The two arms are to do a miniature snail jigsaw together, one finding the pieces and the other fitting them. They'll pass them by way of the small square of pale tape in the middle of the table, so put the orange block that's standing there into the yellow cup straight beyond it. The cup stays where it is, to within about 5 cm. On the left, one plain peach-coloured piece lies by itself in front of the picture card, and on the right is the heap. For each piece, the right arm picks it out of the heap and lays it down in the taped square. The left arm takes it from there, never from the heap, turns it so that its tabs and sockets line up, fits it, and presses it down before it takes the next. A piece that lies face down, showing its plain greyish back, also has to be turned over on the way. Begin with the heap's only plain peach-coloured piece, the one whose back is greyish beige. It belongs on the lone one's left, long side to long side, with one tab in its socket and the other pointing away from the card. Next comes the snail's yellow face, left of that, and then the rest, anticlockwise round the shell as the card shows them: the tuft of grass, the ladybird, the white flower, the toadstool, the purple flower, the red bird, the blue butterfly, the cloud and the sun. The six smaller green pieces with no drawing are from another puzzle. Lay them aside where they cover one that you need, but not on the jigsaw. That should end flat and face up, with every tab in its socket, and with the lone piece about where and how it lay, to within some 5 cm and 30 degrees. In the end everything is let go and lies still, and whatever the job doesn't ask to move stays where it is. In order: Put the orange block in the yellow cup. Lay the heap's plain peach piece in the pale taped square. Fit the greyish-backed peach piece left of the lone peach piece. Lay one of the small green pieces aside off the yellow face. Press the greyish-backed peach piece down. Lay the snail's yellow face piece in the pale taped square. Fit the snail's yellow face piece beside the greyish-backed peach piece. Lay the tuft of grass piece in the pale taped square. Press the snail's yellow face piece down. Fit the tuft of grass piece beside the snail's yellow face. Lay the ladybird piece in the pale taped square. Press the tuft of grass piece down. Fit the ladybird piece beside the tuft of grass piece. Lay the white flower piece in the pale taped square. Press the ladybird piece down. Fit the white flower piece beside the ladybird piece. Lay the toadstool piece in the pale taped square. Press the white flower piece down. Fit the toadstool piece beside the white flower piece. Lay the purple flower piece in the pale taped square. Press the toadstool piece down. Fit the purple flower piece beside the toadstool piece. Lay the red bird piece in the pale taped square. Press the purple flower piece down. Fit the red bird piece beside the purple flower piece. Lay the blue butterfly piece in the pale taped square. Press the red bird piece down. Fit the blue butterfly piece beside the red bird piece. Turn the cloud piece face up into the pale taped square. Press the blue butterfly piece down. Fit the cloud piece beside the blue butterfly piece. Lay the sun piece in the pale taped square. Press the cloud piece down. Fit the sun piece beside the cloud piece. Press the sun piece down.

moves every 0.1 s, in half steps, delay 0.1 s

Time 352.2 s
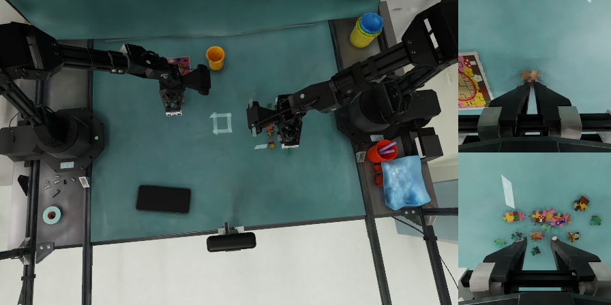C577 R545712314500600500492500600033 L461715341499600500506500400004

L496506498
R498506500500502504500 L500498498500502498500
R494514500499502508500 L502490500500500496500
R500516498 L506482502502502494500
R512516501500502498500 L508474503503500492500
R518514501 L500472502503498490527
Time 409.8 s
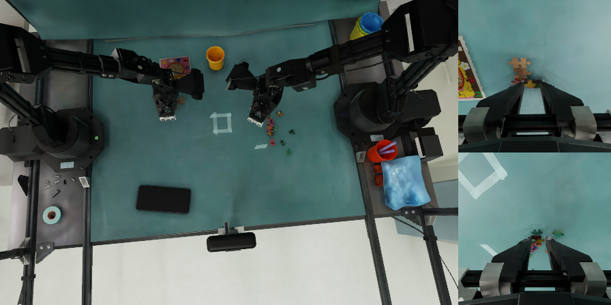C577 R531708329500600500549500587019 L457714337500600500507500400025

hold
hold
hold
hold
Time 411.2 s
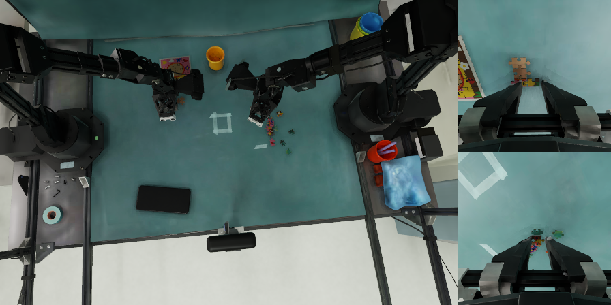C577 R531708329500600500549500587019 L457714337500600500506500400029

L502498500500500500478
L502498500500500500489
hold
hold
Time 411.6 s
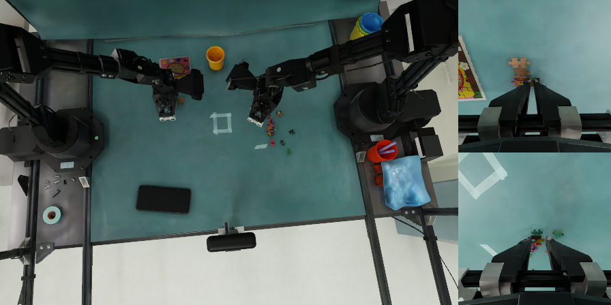C577 R531708329500600500549500587019 L457714337500600500506500400004

hold
L500504500500500502500
L498510500498500504500
L496510498
L500508500
L500506498
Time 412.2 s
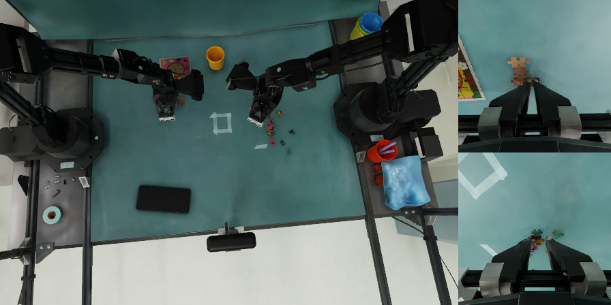C577 R531708329500600500549500587019 L456715337499600500506500400004

L500506500
L498508500
L498508498
L498506498
L498508500
L498506500
L498506500
L498508500
L500506500
L500506498
L498506500
L500506500
L502498500500498498500
L506490500502498496500
L510482503503498492500
L512474505505500490500
R484502497500482500500 L504474504505496488527
R468502494500464500500 L494478506503492490527
R445504490500442500500 L475484506505484486516
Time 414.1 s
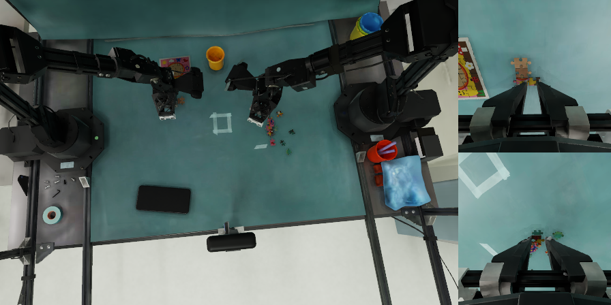C577 R529707329499600500540500592019 L457712337504600501507501400028

R433508485500428500500 L461486509506476480500
R421510482500416500500 L453488512506468476500
R417510480500412500500 L451488512506468476500
R413508481500410500500 L449488512506466476500
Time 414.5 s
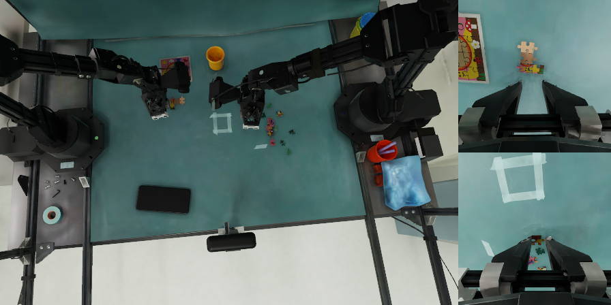C577 R518708327499600500498500600019 L451710338513599505520502402030

R415510480500412500500 L449490512506468476500
R423508482500422500500 L457492511504472478500
R431506481500432500500 L463494509503474482500
R445508484500452502500 L475498506501482488500
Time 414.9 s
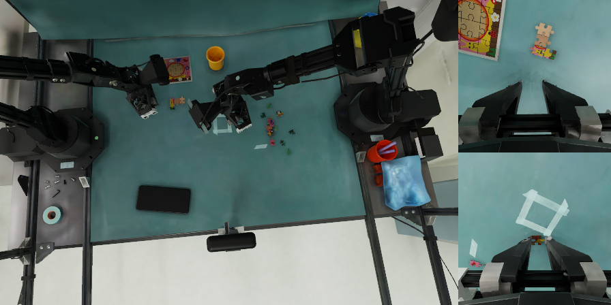C577 R504709325499600500447499585019 L444708340525596511537501407030

R453510486500466502500 L486500503500492494500
R469514490500482500500 L494502502
R481516493500492500500 L494502502
R490514493 L496502502
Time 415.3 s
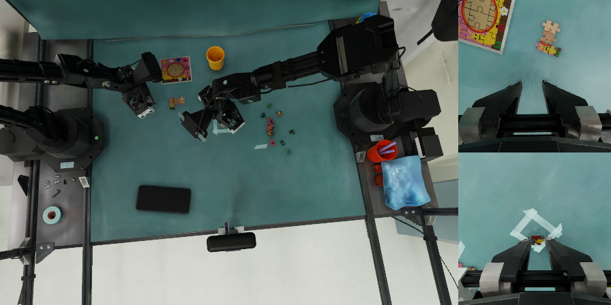C577 R498712324499600500432499573019 L442708341528595513541500409030

R494510494 L494502500
R496508494 L498500502
R496506494498496500500
R500508494498496498500
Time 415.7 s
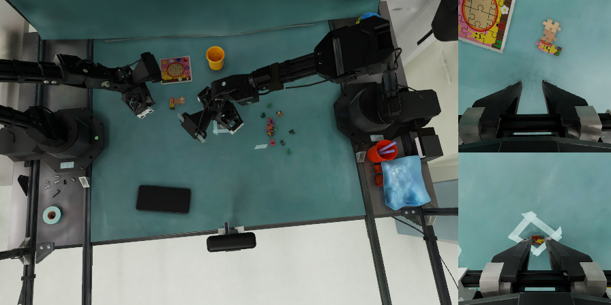C577 R497713323498600500431499573019 L441708341528595513542500409030

R500510494
R498510494500498498500
R500510494
R498506494
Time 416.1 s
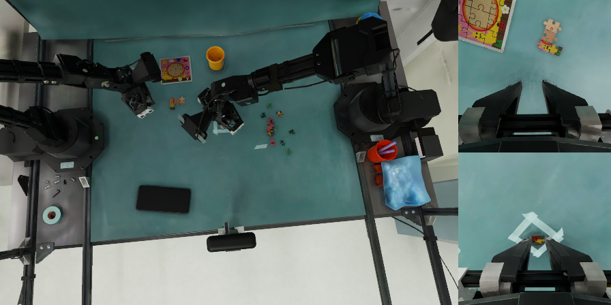C577 R498714323499600500431500572019 L441708341528595513542500409030

R498504494
R498504494
R498502494
R498504494
R498502494
R498502496
hold
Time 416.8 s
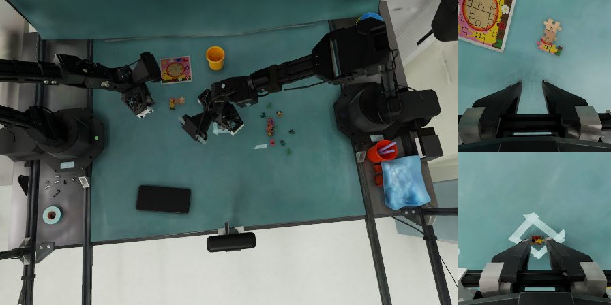C577 R498715323500600500430500572019 L441708341528595513542500409030

hold
hold
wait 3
R500500500500500498514
R502500500500500498509
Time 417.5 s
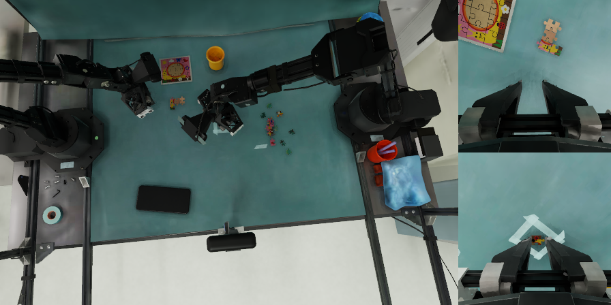C577 R498715323500600500430500572022 L441708341528595513542500409030

hold
hold
hold
hold
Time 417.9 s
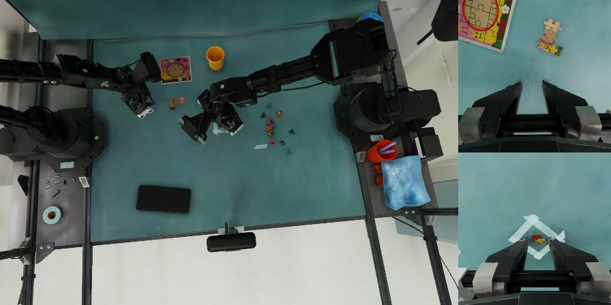C577 R498715323500600500430500572028 L441708341528595513542500409030

hold
R496492500500502502500
R494484500500500504500
R492476499500500506500
R490468499499500508500
R498464502499502508500
R508466501500504506500
R536476505500510504500
R564484509500516502500
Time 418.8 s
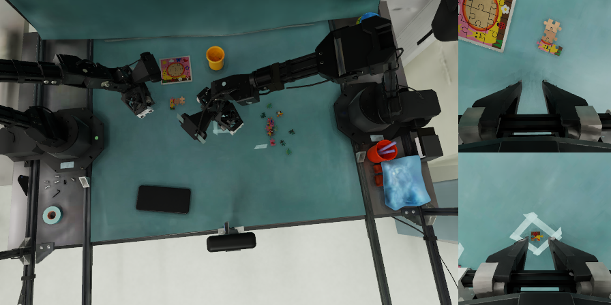C577 R499711323498600500432498573028 L441708341528595513542500409030

R593488513500524500500 L521488494502514504500
R613490517500528500500 L541476487501530508500
R625494522500532498500 L578472478505550512500
R627496524500532498500 L597478467505564516500
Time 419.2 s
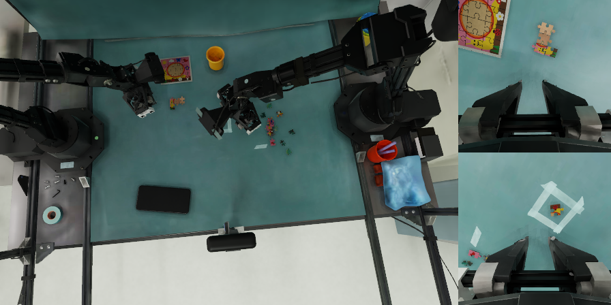C577 R513710323498600500441499581028 L445706340526596511532502405030

R630498526500534498500 L611484460505570518500
R631500524500534498500 L619486461504574520500
R631502524500536498500 L621492459504574520500
R633504522498536496500 L624494457503572518500
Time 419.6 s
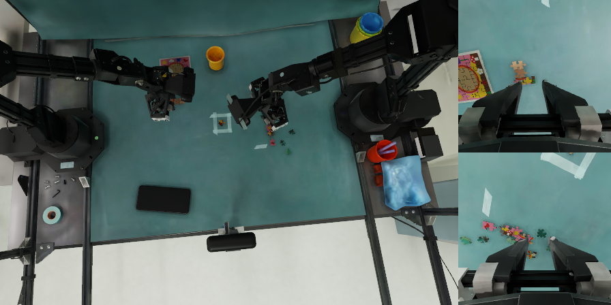C577 R534708326498600500458499591028 L463703334517598504489506401030

R621504519498534496500 L624496457503568518500
R611508518500532494500 L624496457503566516500
R585510514500524494500 L615500459501562514500
R567510511500518494500 L605504460501556514500
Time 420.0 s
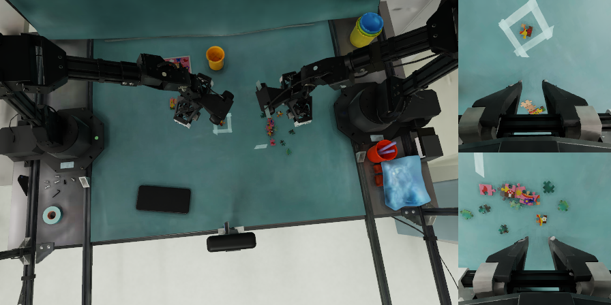C577 R552707329498600500476500597028 L483704327506600501449504414030

R543510509500512496500 L583508468499540510500
R528512506500506496500 L564510473500530506500
R518512505500504496500 L542522481500516502500
R516512503500504494500 L529530486500508498500
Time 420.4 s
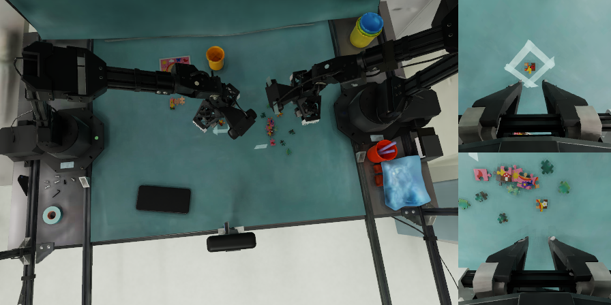C577 R557707330497600500481500598028 L495708323499600500430499428030

R516512503500504494500 L519518489500506496500
R516512503500504494500 L517498491500504496500
R512508503 L513490491
R508508503 L511488489
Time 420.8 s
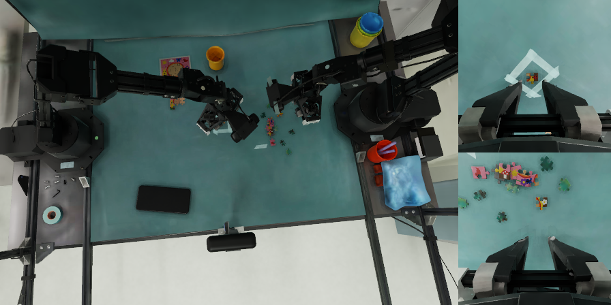C577 R558708330498600500482500598028 L497713323498600500429499429030

R504504502 L511486489
R504504502 L511486491
L511486491
L504492494
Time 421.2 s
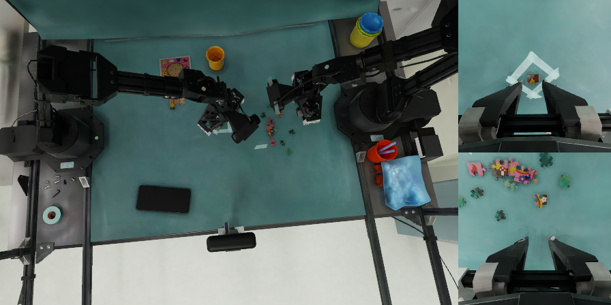C577 R559709331500600500482500598028 L498712322499600500428499430030

L502492498
L502494500
L502496500
L500496498
L504494500
L502494500
L502496500
L502494500
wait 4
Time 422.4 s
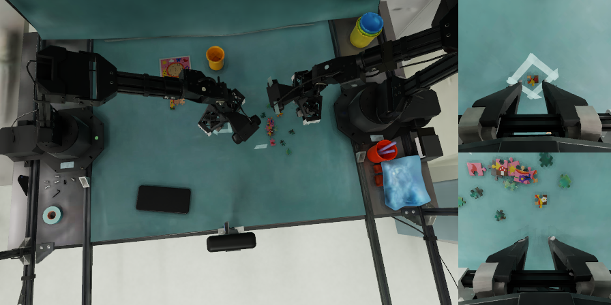C577 R559709331500600500483500598028 L498711322499600500428500431030

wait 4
L500508500500500498500
L502516502500498496500
L500518502
L496516502
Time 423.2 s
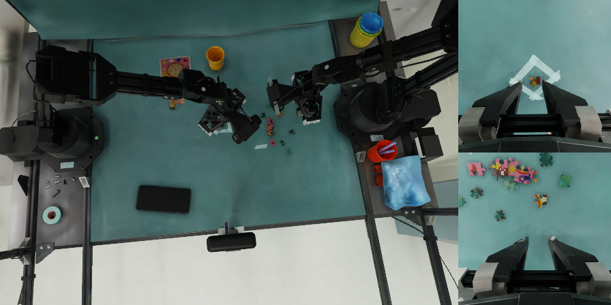C577 R559709331500600500483500598028 L499711322502600500428502431030

L490518499
L490520499500500506500
L490520499
L490518501
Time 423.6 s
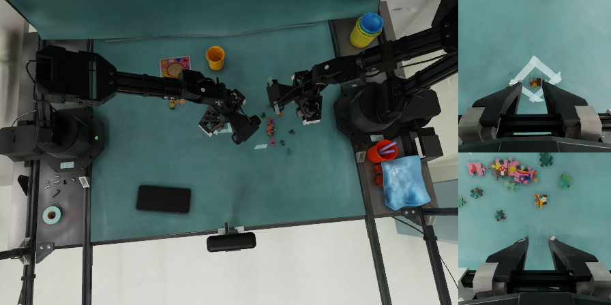C577 R559709331500600500483500598028 L499712322502600500428502431030

L492522499
L490526499500498506500
L488526501500498506500
L488526501497498508500
L488526499499500508500
L490526501500500506500
L492524499
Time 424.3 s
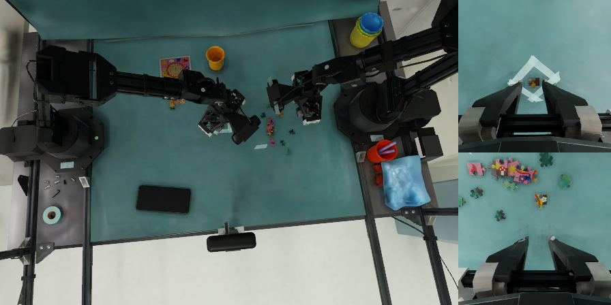C577 R559709331500600500483500598028 L499712321502600500428501430030

L492524501
L492520501
L494512500
L496508500
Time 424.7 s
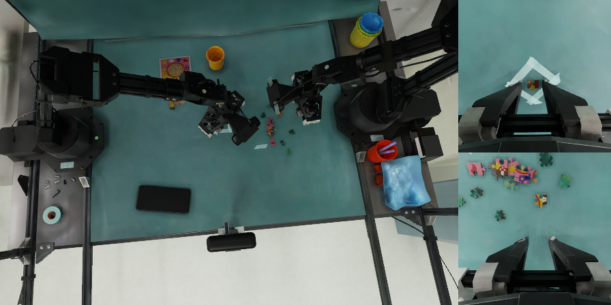C577 R559709331500600500483500598028 L498715321500600500428500430030

L496504502
L496504500
hold
L496502500
L496502502
L496502500
L496502498
hold
hold
L496502502
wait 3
L498502500500500502483
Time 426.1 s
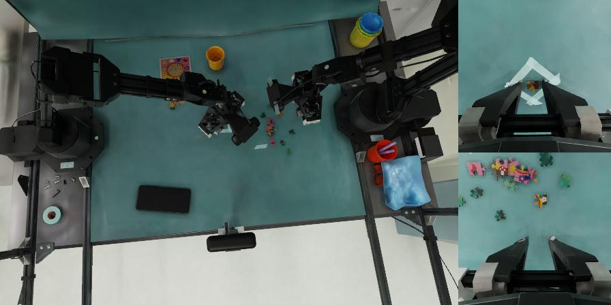C577 R559709331500600500483500598028 L498715321500600500428500431030

L496502498500500502483
L498502500500500502490
hold
hold
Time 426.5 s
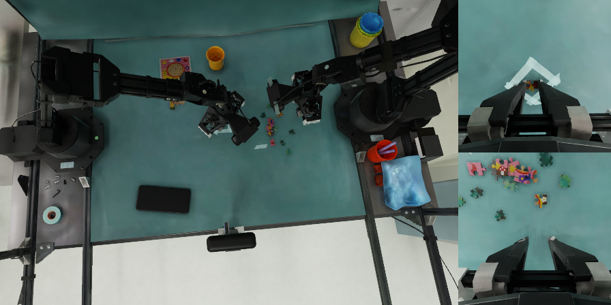C577 R559709331500600500483500598028 L498715322500600500428500431017

hold
L502494500500500498506
L506486498
L508478503500500494500
L510468501501500492500
L506464504501496490500
L500460506501494492500
L479462514501480492500
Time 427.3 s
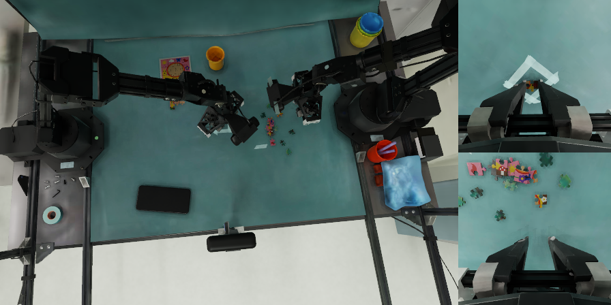C577 R559709331500600500483500598028 L497714321499600500428500430017

L462468523500468494500
L451472532500458494500
L445476536500456494500
L443478534500456494500
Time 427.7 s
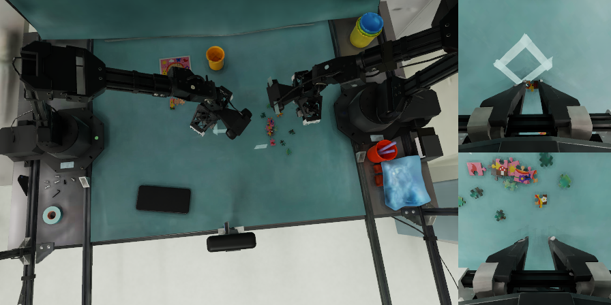C577 R559709331500600500483500598028 L488713325499600500445499417017

L445478534500456494500
L445480532500454494500
L445482532500454496500
L446484530500454496500
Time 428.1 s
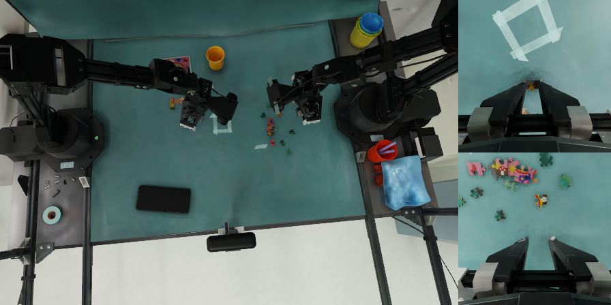C577 R559709331500600500483500598028 L478712329498600500466499406017

L446486530500454496500
L446488530500454496500
L446490530500454496500
L454498527502466496500
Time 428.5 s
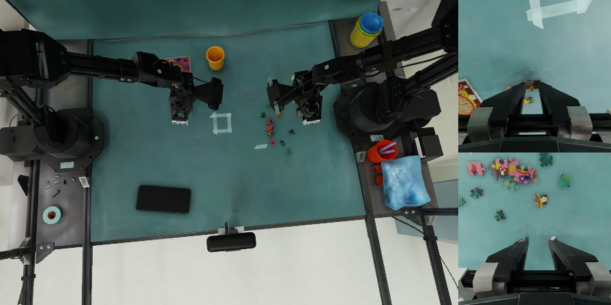C577 R559709331500600500483500598028 L468712333498600499493499400017

L458502525502476496500
L479508516502486494500
L491510511502492494500
L499504508502496496500
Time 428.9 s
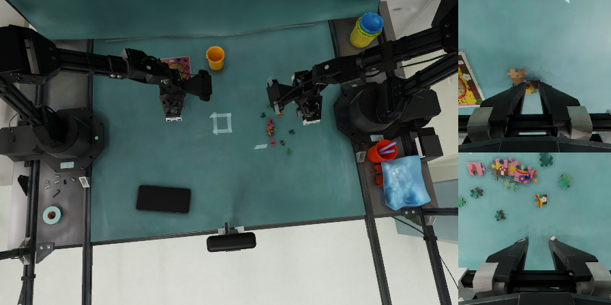C577 R559709331500600500483500598028 L461714336498600499505499400017

L502500506
L500498506
L502498504
L502498506
L502498506
L502498504
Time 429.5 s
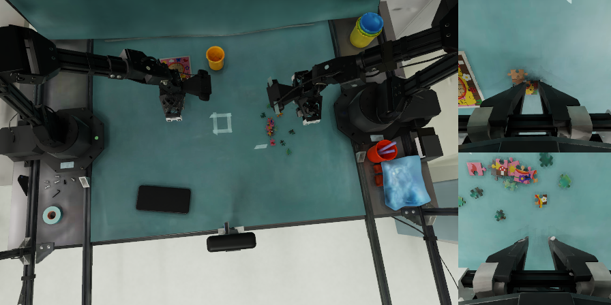C577 R559709331500600500483500598028 L462714336499600500506500400017

hold
hold
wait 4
R482500499 L500502500
R462502495 L500502500
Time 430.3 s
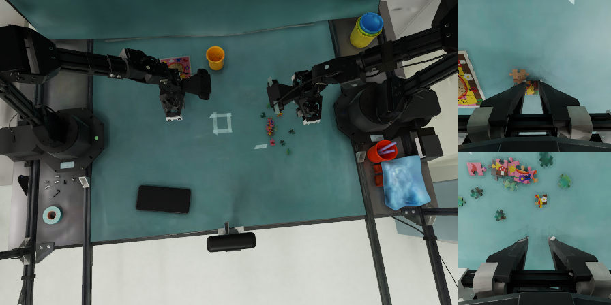C577 R559709331500600500483500598028 L462714337499600500507500400017

R438502493 L498504500
R424502492
R430502493
R444502494
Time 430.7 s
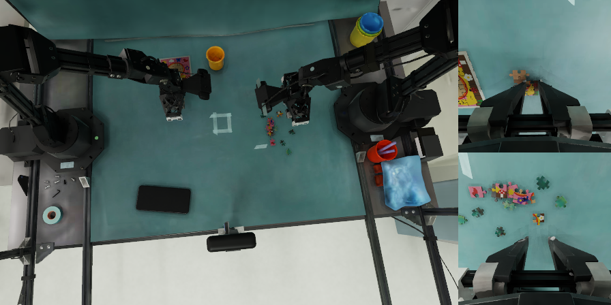C577 R551710330501600500483500599028 L462714337500600500507500400017

R462506495
R474508496
R484504497
R486498497
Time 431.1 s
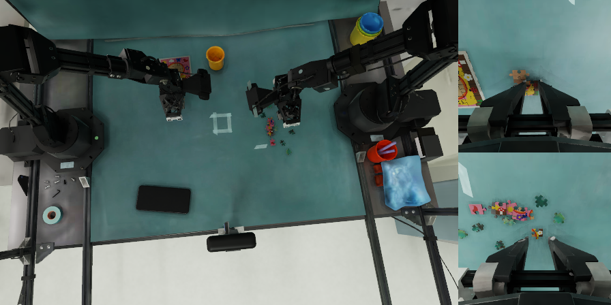C577 R546712330501600500483500599028 L462714337500600500507500400017

R488494497
R488494497
R488494497
R488494497
R492494497
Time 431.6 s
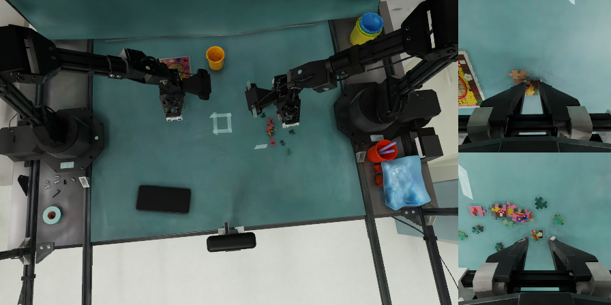C577 R545712330501600500483500599028 L462714337500600500507500400017

R498498498
R496498500
R496498500
hold
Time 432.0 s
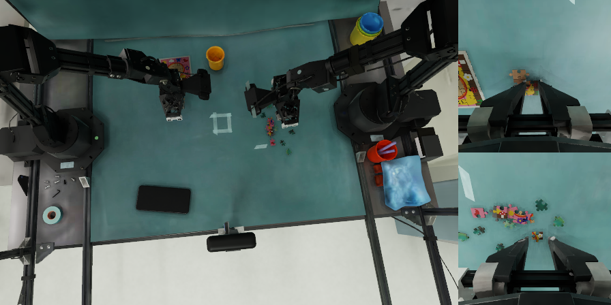C577 R545712329500600500483500598028 L462714337500600500507500400017

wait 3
R498506500500498504500
R496512500499498508500 L498500498
R500514498
R512516499500498498500
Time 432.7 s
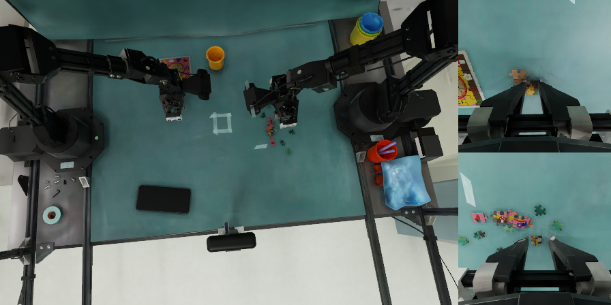C577 R543712329496600500483499598028 L461714337500600500507500400017

R516516497498498494500
R516516497498498494500
R516514499500498494500
R516514499500498494500
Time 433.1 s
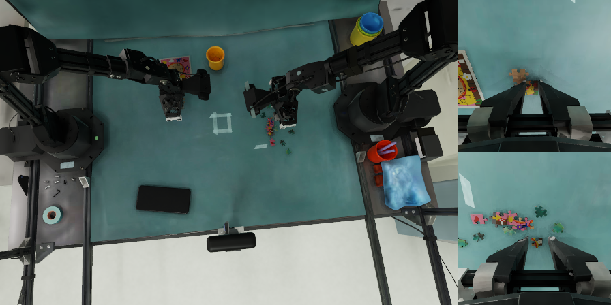C577 R543713329496600500483500599028 L461714337500600500507500400017

R518516499501498492500
R518518499499498492500
R518516499499498492500
R514510499
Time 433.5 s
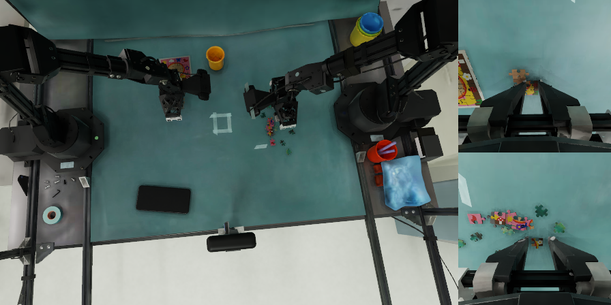C577 R544715329499600500483500598028 L461714337500600500507500400017

R514506499
R512506499
R512506501
R512506499
R510506501
